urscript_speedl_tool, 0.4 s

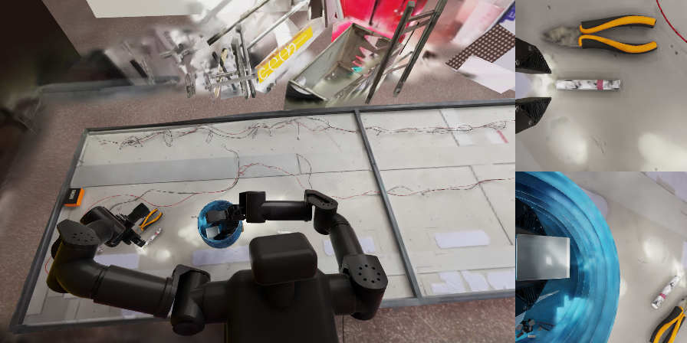R -193 1193 317, -53 83 -16, -27 1 96, 48. L -531 1174 272, 0 100 0, 78 0 -63, 28. Camera 1229, 1 88 48, 100 -1 0

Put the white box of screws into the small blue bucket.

speedl(in_tool([0.000, 0.000, 0.000, 0.00, 0.00, 0.00]), a=5) # right
rq_move(99) # right
speedl(in_tool([0.000, 0.000, 0.000, 0.00, 0.00, 0.00]), a=5) # left
rq_move(185) # left
